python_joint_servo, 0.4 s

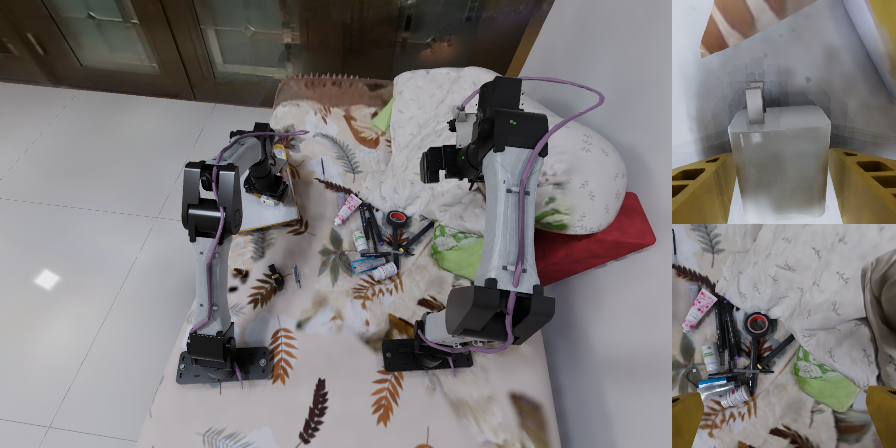R joints -12 78 98 -82 -6 -10, 283 -275 317, 48 -1 -88, -1 -100 0, 94. L joints -10 134 107 -58 1 12, 466 147 21, 9 -4 -100, -36 -93 0, 54. Camera -179 -8 868, 54 -3 -84, -5 -100 0
right.servo_j([-0.215, 1.364, 1.719, -1.437, -0.096, -0.180])
right.gripper.move(0.094)
left.servo_j([-0.169, 2.344, 1.875, -1.004, 0.021, 0.201])
left.gripper.move(0.054)

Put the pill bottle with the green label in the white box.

left.servo_j([-0.296, 2.056, 1.665, -0.942, -0.016, -0.065])
left.gripper.move(0.053)
